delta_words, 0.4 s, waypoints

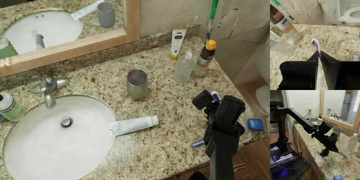R 293 684 344, 31 59 74, 71 38 -59, 2. Camera 758, 0 85 52, 100 1 0

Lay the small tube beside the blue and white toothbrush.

R left 2 down 16 near 4 tipnear 1 cw 1 close 2
